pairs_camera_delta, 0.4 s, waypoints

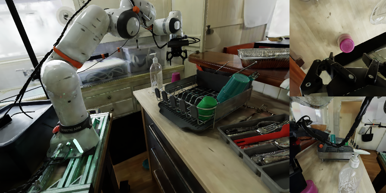R 238 -233 1067, 13 89 44, -98 3 21, 82. Camera 426, -10 -89 -44

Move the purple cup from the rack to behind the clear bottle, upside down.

position x=-10 y=-9 z=-10 rotation rx=-0.5 ry=-0.8 rz=+1.2 grip=+1
